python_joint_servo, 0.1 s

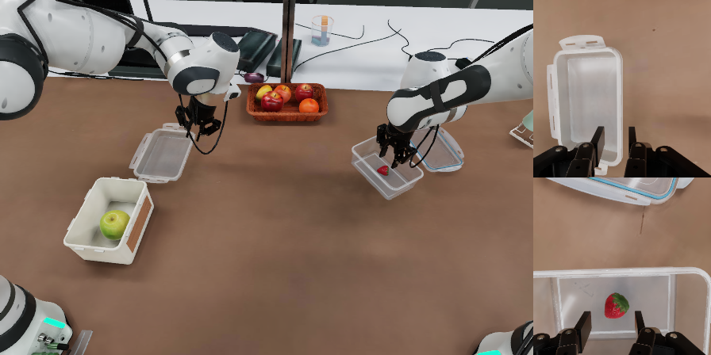R joints 12 27 7 -117 -4 141 77, 557 -345 68, -4 1 -100, -83 -56 2, 50. L joints -23 33 -13 -96 31 115 -47, 569 266 124, 5 37 -93, -5 -93 -37, 29. Camera -186 -20 863, 63 5 -78, 7 -100 0
right.servo_j([0.205, 0.464, 0.119, -2.037, -0.063, 2.465, 1.349])
right.gripper.move(0.050)
left.servo_j([-0.407, 0.576, -0.231, -1.672, 0.542, 2.009, -0.818])
left.gripper.move(0.029)

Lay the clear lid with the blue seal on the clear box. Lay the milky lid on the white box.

right.servo_j([0.164, 0.371, 0.147, -2.038, -0.026, 2.367, 1.193])
left.servo_j([-0.407, 0.576, -0.231, -1.672, 0.542, 2.009, -0.819])
left.gripper.move(0.028)
